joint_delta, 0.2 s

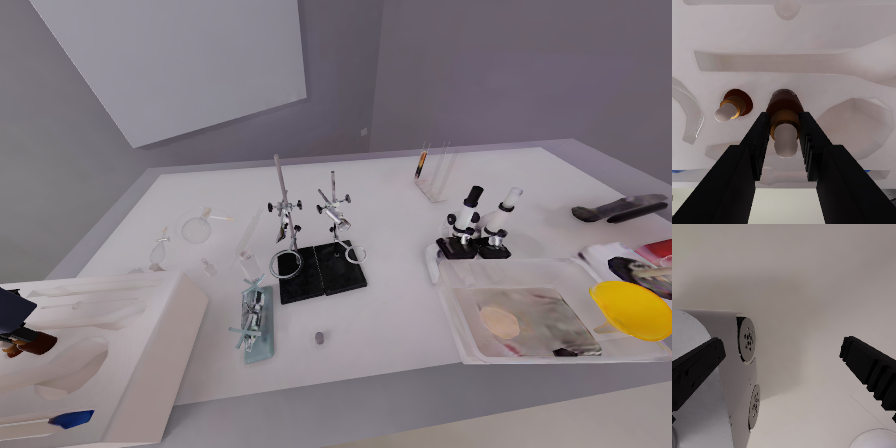R joints -96 78 100 -102 20 48 -9, 253 -423 -330, 19 0 -98, -1 -100 0, 82. L joints -37 13 -14 -117 -95 100 -45, 465 575 211, 0 0 -100, 9 -100 0, 20. Base. Camera 327 0 623, 71 1 -71, 0 -100 -1

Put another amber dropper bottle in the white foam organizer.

L526488514488525461504495 B500500500
